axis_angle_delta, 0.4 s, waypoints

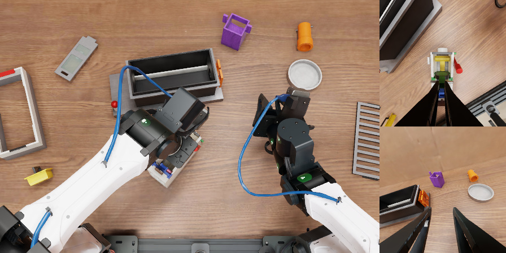R 341 -161 144, 92 9 -38, -1 -97 -25, 40. L 235 57 135, 20 -16 -97, -62 -78 0, 11. Camera 28 35 895, 31 -1 -95, 0 -100 1

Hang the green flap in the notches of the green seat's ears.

right position: 0.0 0.0 0.0; gripper: 3.9
left position: 0.1 0.2 -0.6; rotation: 0.16 0.69 0.71 0.8; gripper: 0.0
